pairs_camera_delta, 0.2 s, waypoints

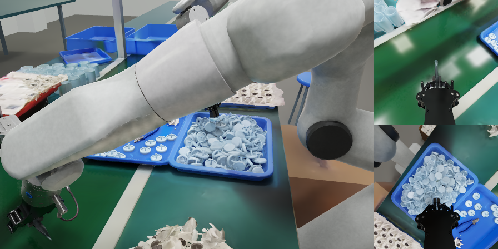R 76 -32 910, 25 95 17, -85 30 -42, 4. L -286 175 610, -43 54 73, 68 -33 65, 11. Camera 490, 0 -89 -45

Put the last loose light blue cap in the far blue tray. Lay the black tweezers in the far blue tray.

R: position x=-30 y=-9 z=+18 rotation rx=+1.4 ry=+5.8 rz=+4.3 grip=-4 | L: position x=+10 y=-27 z=+53 rotation rx=+0.0 ry=+5.3 rz=+2.8 grip=-11
